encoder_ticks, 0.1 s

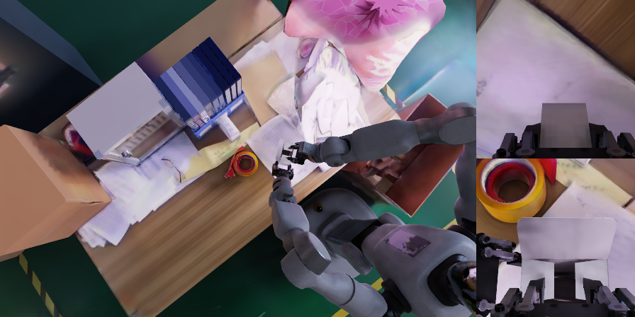R joints -135 -80 80 91 142 -29 24, 540 58 122, 32 25 -91, 61 -79 0, 39. L joints 129 74 -38 -102 58 14 -5, 520 89 40, 35 -44 -83, 79 62 1, 48. Camera 563 300 1390, 7 -4 -100, -62 -79 -1
515,1133,2962,3080,3663,1720,2325,39,3521,2894,1612,882,2712,2203,1987,48

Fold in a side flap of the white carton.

516,1134,2963,3081,3663,1722,2325,38,3521,2894,1612,882,2712,2203,1987,43
